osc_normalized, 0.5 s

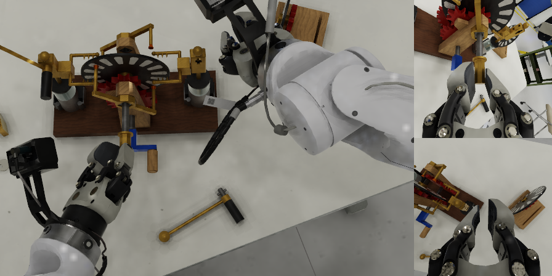R 555 -93 220, 74 19 -64, 28 -96 4, 12. L 463 94 148, 75 -56 -35, -19 -69 70, 16. Camera 204 50 925, 30 -9 -95, -29 -96 0

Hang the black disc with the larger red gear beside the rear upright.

[-0.018, -0.183, -0.104, 0.034, -0.071, -0.562, 0.82, 0.000, 0.000, 0.000, 0.000, 0.000, 0.000, 1.00]
